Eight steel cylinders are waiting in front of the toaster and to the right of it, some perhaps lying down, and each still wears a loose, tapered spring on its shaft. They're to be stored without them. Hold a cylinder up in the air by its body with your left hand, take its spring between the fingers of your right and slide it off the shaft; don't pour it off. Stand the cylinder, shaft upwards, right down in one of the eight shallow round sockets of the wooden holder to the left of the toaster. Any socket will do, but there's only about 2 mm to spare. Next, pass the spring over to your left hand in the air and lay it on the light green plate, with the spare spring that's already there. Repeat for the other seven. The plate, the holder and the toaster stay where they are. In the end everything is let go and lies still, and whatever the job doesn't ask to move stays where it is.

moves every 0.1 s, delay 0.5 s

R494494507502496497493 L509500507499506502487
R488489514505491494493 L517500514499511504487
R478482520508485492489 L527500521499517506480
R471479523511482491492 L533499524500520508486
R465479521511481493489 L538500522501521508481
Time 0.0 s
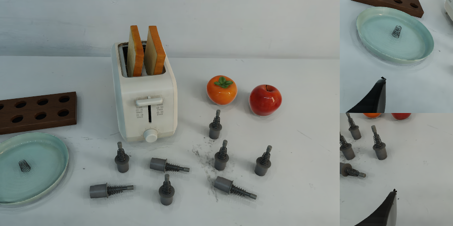C543 R579601292492542590599513502100 L435599289503541591595471510100

R462479518511480494492 L540501520502522508487
R459482514510480495489 L541503517502521508480
R457483512510480496492 L542505514502521509486
R456482510510479498489 L542504514503520508493
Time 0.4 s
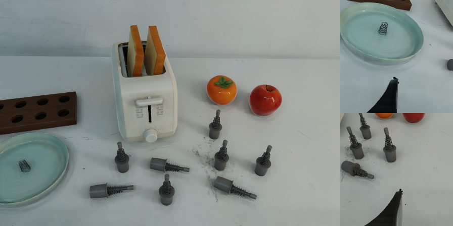C543 R573598297483539590599506516087 L441600294514545588597476496075

R455482509509479500492 L542504516504518507500
R454482507508479503489 L541503518504515504500
R452484505506478505492 L540503520503513503500
R452485506504478508489 L540502520503512503500
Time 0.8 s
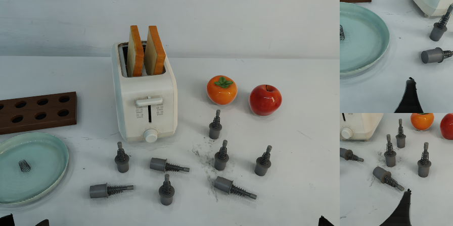C543 R561595301465534587593500538073 L454603299531548582595486473049

R454485509503479509492 L541503519503512503500
R455484511503479509489 L542504518503511504500
R455483511503479509492 L542504517503511503500
R456483511503478508489 L541505516503510503500
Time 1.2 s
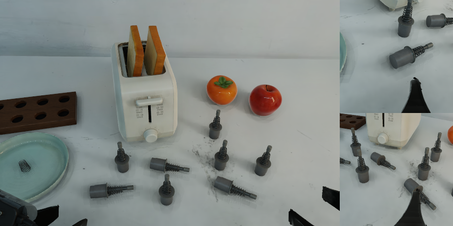C543 R547593303447529579582496557059 L467606304542550575589494454048

R459484512503478507492 L538506515503509502500
R471487508503484505500 L528504510502506501500
R475489506503486503492 L522505510502504500500
R477491506502487501492 L519506509502503500500
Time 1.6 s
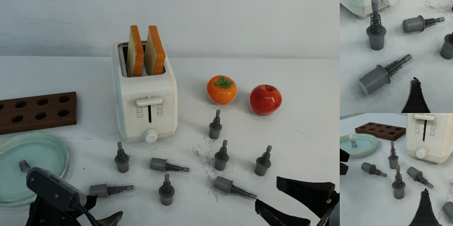C543 R533590306428524565568502574045 L480609310549552569582498443048

R477492507502487501500 L517506510502503500500
R480493505502488501500 L516504508
R486494502502492501500 L511501506
R488494502502493501500 L508499503
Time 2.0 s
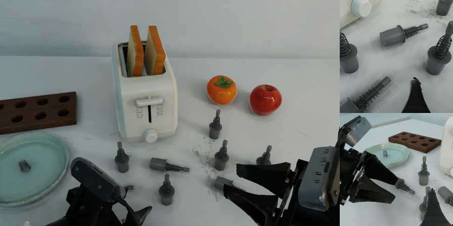C543 R522588309416520551552504585034 L490612314553553566577501437048

R489495503502494501500 L504499503
R489495503502493501500 L503499502
R489495503502493500500 L503498502
R489495502502493500500 L503498502
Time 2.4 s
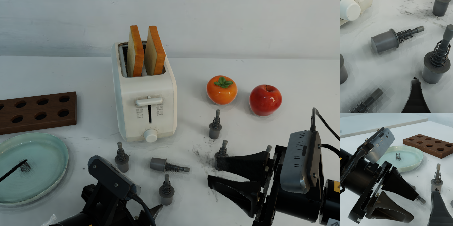C543 R516587311411520541543503590030 L494614316555553565576502435048

R489495503502493500500 L502499502
R492496501501495501500 L501499501
R494496500501496501500
R496496499
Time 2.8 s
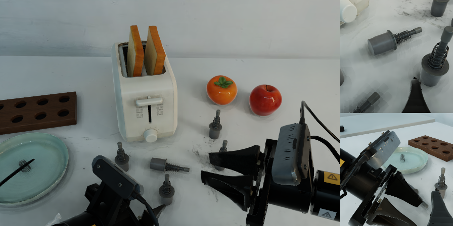C543 R514586313409520537538502593030 L494614316555553565576502434048

R497496499
R497496499
R497496499
R498497499
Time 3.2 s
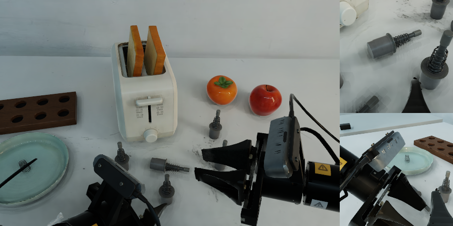C543 R512586314408521533534501594030 L495614316555552565576502435048

R498498499
hold
hold
hold
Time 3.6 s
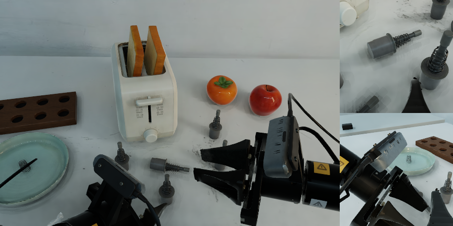C543 R512586313407520532533501594030 L495614317555552565576502435048

hold
L506505506
L512511513
L515516519
L516519522
L513516518
L510514515
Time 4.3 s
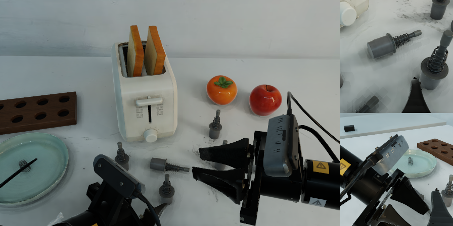C543 R511585313407519531532500595030 L495614317555552565576502435048

L505508509501500499460
L502504504501500499460
L500501501501500500467
L499501501500500500475
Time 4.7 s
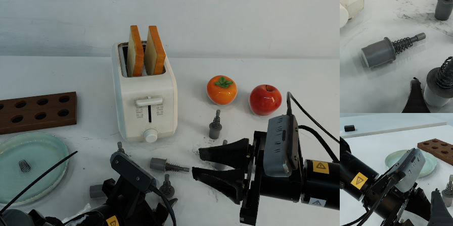C543 R511585313407519531532500595030 L501620323555552565576502435048

L499501501500500500475
L499501501500500500475
R496500500500499500500 L498493500
R491500500500497500500 L497485498
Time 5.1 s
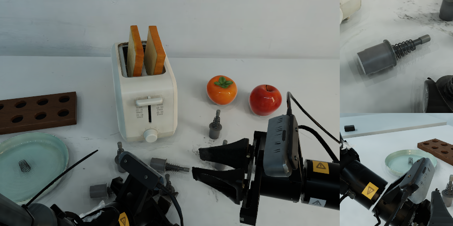C543 R511585313407519531532500595030 L502622325555551566576502435026

R487499500500495500500 L492476495
R484500500499494500500 L488467493500499500490
R481500499499492500500 L482466490500498500490
R479500498499492501500 L478469488500497500490
R478499498500492501500 L476471487500497500490
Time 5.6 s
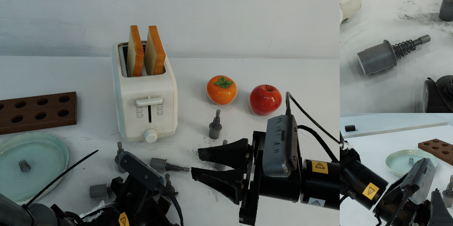C543 R510585313407519530531500595030 L502622325555552565576502435026

R478499498500492500500 L475472487500497500490
R485499499500494500500 L483480492
R487500499500495500500 L485481493501498499490
R488500499500496500500 L486481493501498499490
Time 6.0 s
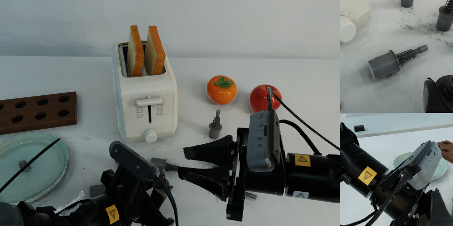C543 R504585313404519523523501597030 L498612322554552566577502436026

R488500499501496500500 L486479493
R491500499501497500500 L490483495
R493500500 L491487495500498500490
R493500500500498500500 L492488495
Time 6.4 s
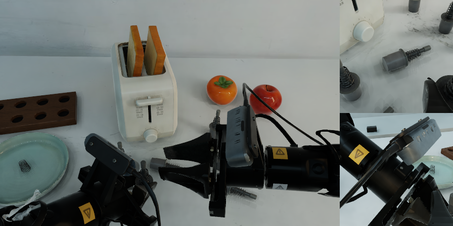C543 R498585313403519515516501599030 L492605319552553567578502438026

R494500500 L493488495
R494500500500498499500 L493488496
R495500500 L493489497
R495501500500498499500 L493489497501498499490
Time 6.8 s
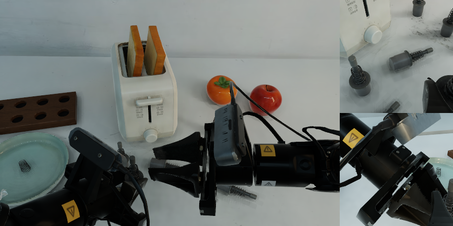C543 R495585312402518512512501599030 L488600318551552568579502439026

R495502501 L493489497
R497502501 L495491497
L496494498
L498495498
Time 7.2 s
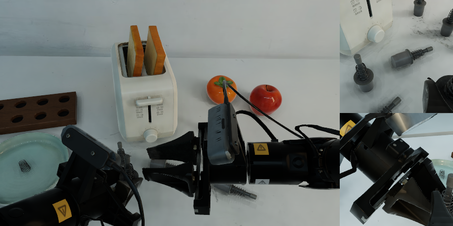C543 R492585312402518509510501600030 L486598317550553569580502440026

L498495499
L498495499
L498495499
L499496499
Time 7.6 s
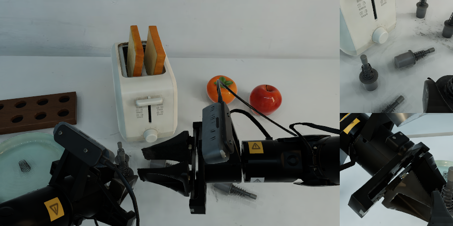C543 R491585312402518508508501600030 L485596316549553569580503441026

L500498500
hold
hold
hold
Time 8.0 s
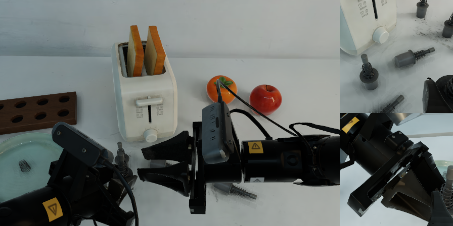C543 R491585312402518508508501600030 L485595316549552570581503441026

hold
R493501501
R485502501499499501500
R479503502
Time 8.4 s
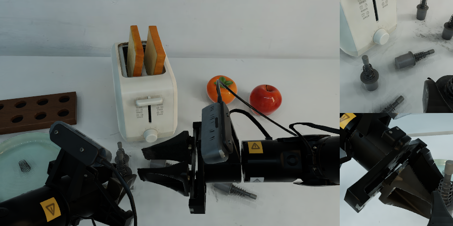C543 R491585312402519508509501600030 L484595316549552570581502441026

R476502503
R480501504
R484500505
R491501503499502501480
R495502501499501501480
R498501501500501501490
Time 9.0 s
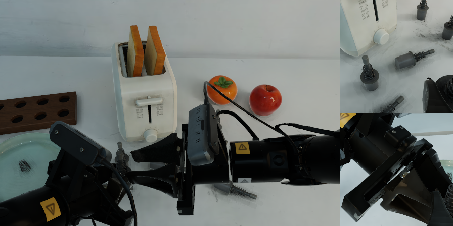C543 R485587312402519506506501600030 L484595316549552570581502441026

hold
hold
hold
R500493499500500500506
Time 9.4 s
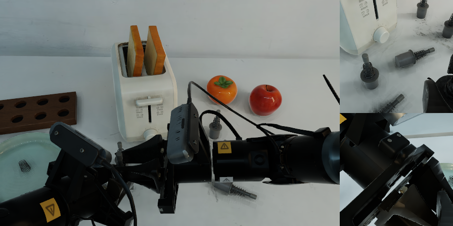C543 R481587313402519507508502600015 L484596315549553569581502441026

R500487499
R501478499
R502469499
R502462498
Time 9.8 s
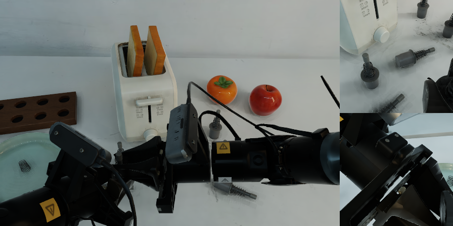C543 R481587313402518508508502600014 L484596316549553570581502441026

R501459498 L499502499
R501460499 L499502499
R502463500 L499502499
R502475501 L493502503499498501490
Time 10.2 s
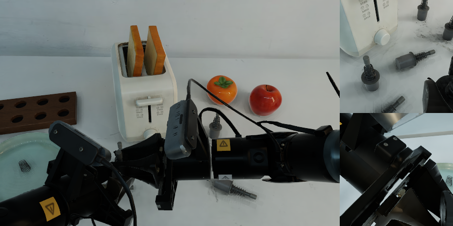C543 R481584313402520508509503600014 L484595316549551570581502441026

R502486501 L487502508499495501490
R503494502 L475504512499491501490
R503496502 L466505515499488501490
R499496502498502500500 L464507514498487501490
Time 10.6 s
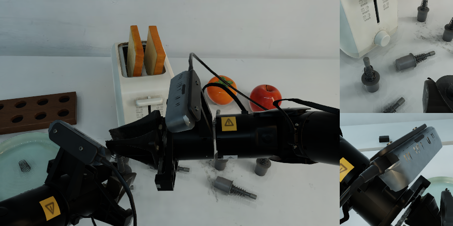C543 R481572313402518507507502600014 L484595316549551570581502441026

R496497503494502501500 L465510512497488501490
R492499505490503501500 L469511519496489501490
R489501507487503502500 L472512526496488502490
R487504510484504502500 L477512533495489502490
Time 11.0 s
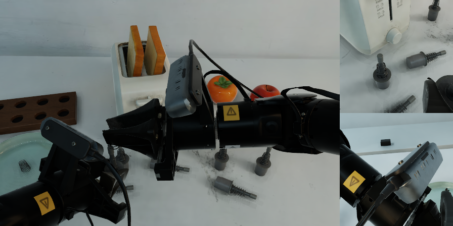C543 R481569313402518507507503600014 L476595320541552575587502450026

R487505511482505502500 L479510536495490503490
R487505511481505502500 L480509538495491501490
R486506511481505503500 L480510538495491501490
R487507511481505503500 L481510538495492501490
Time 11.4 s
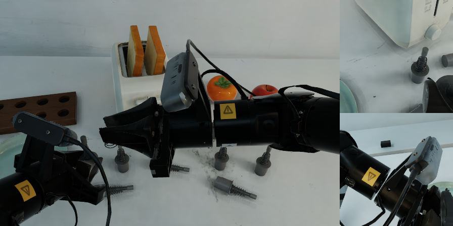C543 R479569314402518507509510599014 L467597326532554578592502461026

R487507510481505503500 L482509538495493502490
R489508510481505502500 L481508538495493501490
R489508510481504502500 L481508538495493501490
R490509510481504503500 L481508537496493501490
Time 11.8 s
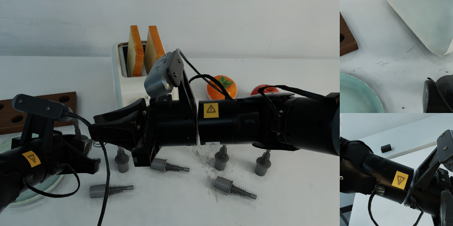C543 R474571317402518508513532594014 L460600340521558578596502473026

R490510509481504503500 L482508537496494501490
R489510509482504503500 L482508537496495501490
R488510509482504503500 L481507538496494501490
R487509510482505503500 L481507538496495500490
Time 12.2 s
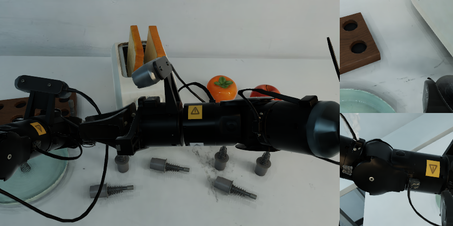C543 R470574319402518509517551584014 L454602354514562577598502481026

R486509511481505503500 L481507537496495500490
R485508511481505503500 L481508536496495501490
R484508511482505503500 L480509536497495500490
R489505508488504502500 L486507523497497500490
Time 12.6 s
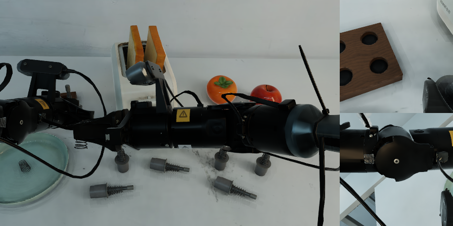C543 R466578321402517509518565573014 L449603365509564576599502487026

R490504507490503502500 L487508520498497500490
R491503507490503502500 L488508519498498501490
R491503506490503502500 L488508520498497500490
R494502505493503501500 L490507514
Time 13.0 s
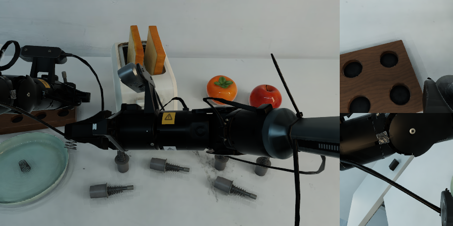C543 R461581324402516511520579558014 L443605379504566575600502493026

R495502504494502501500 L492507511
R495501504495502501500 L493507509
R496501504496502501500 L494507509
R496500503497502501500 L495506508499499500490
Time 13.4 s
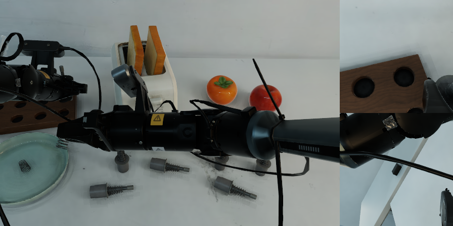C543 R458583326402516512520586548014 L439607386502567574600502496026

R497500503497502501500 L495506507
R497500503497501501500 L495505507
R497500503497501501500 L495505507
R497500503497501501500 L495505506499499500490
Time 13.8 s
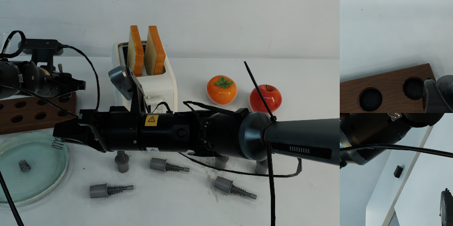C543 R457583327402516513520588543014 L437609389501567574600502497026

R498500502 L497504503
R499499502 L498502501
R500499502 L498501500
R500499502 L498501500
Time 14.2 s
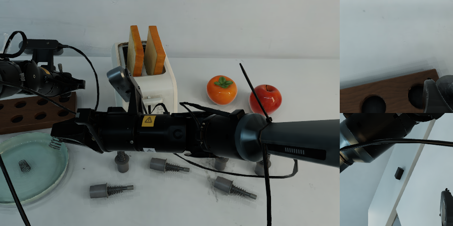C543 R456584327402516514520590540014 L436611392501568574600502498026

R500498502 L498501500
R500499502 L498501499
L498501499
hold
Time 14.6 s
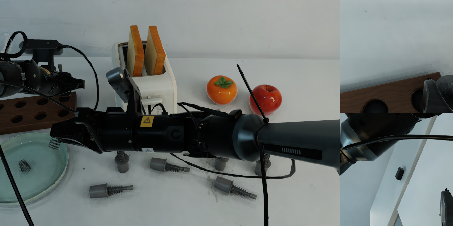C543 R455584327402516514520590539014 L435611393501568574600501498026

hold
hold
hold
L497505501
L494509503499499501490
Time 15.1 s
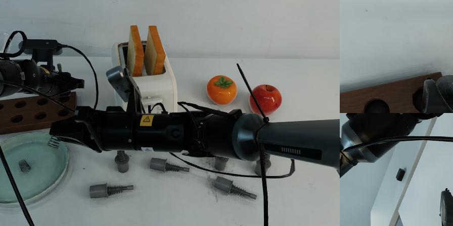C543 R455584328402516514520590538014 L435611393500568573600501498026

L493512504
L494511504
L497506503
L499504503
L500502504
L500501505
L500501505
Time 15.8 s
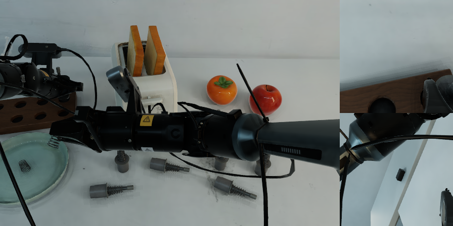C543 R455584328402516514520590538014 L433615393499570572600502499026

L502502505
L503502505
L503503504
L503504503
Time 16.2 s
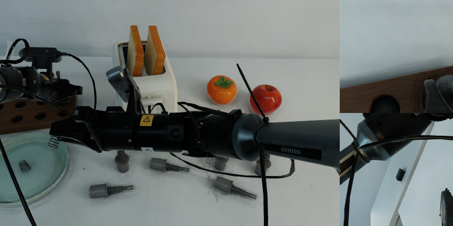C543 R455584328402516514520590538014 L432617393499570572600503499026

L502504502
L502503501
L502503501
L502503501
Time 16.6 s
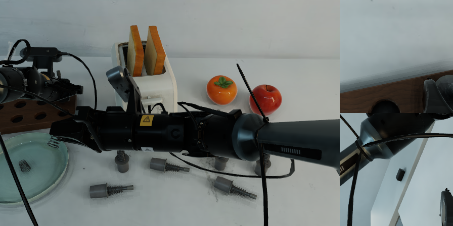C543 R455584328402516514520590538014 L432617395499569572600502500026

L502503501
L502503500
L501502500
hold
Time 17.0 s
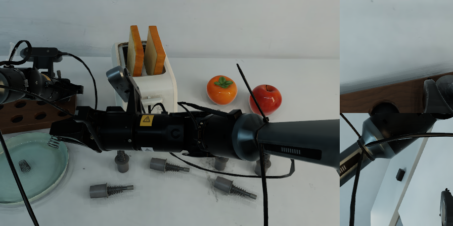C543 R455584328402516514520590538014 L432618395499569572600502500026

hold
hold
R501499501 L499500500500500500514
R502499503 L497500500500499500510
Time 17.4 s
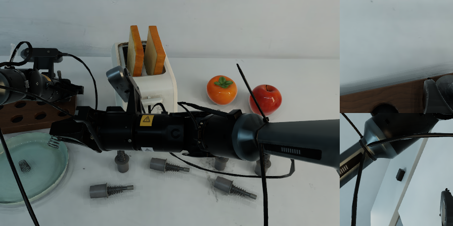C543 R455584328402516514520590538014 L432618395499569573600502500026

R502499502 L497495493500499500508
L498490486
L502483477
L505476472500501500500
L506473469
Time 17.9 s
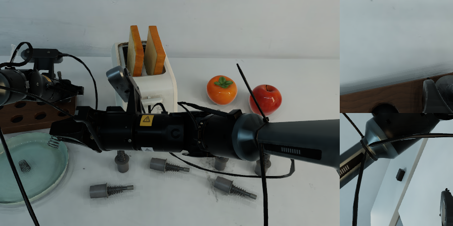C543 R455584328402516514520590538014 L432618395499569573600502500035

L507472467501502500500
L509473466
L509474466502502500500
L509474465
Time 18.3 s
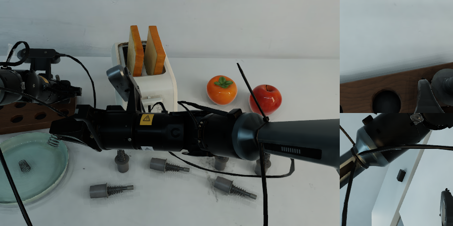C543 R455583328402515514520591538014 L432614390498569572600502500035

L508474465501502499500
L507475465
L507476464501502500500
L508478462
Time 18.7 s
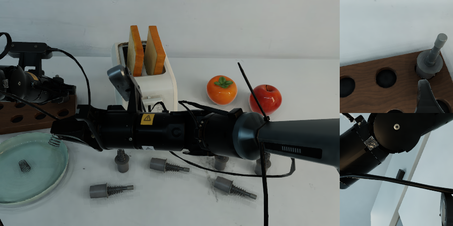C543 R456584328402516514520590538014 L434605379499568574600503499035

L509479461500502499500
L508480461
L508481461499503500500
L509483461499503499500
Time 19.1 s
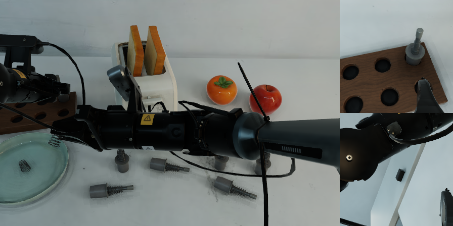C543 R456584328402516514520590538014 L436595369501565576600503497035

L509484460500503500500
L510485459500503499500
L511486459500503499500
L511489458500504500500
